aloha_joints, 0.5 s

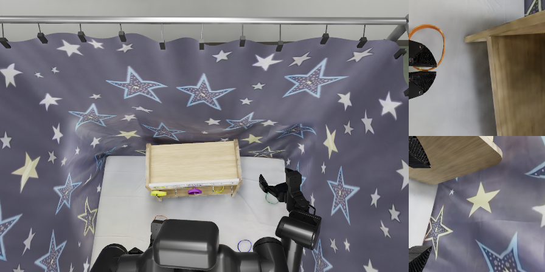R joints 23 -11 -31 -153 1 73 46, 362 -339 336, 77 21 -61, 24 -97 -3, 105. L joints 50 27 -21 -130 21 27 26, 176 135 100, 61 -13 -78, -15 -99 5, 6. Camera 65 -43 1498, 37 -1 -93, -2 -100 0
[0.865, 0.467, -0.365, -2.261, 0.372, 0.467, 0.461, 0.06, 0.403, -0.192, -0.542, -2.672, 0.020, 1.268, 0.803, 1.00]

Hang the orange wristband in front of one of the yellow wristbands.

[0.964, 0.515, -0.500, -2.184, -0.043, -0.004, 0.604, 0.00, 0.403, -0.192, -0.542, -2.672, 0.020, 1.268, 0.803, 1.00]
